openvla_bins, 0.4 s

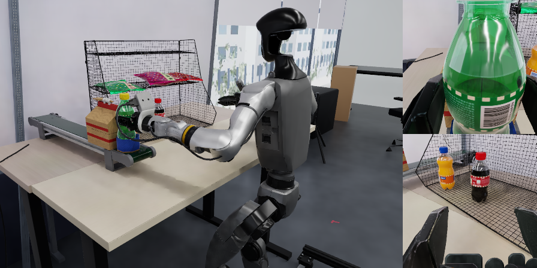R 84 -143 1328, -99 6 9, 7 -31 95, 60. L -238 -54 969, -78 -22 58, 62 -24 74, 58. Camera 443, 1 -95 -32

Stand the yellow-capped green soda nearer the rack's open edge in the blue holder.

128 128 128 128 128 128 187 128 142 133 128 128 127 54
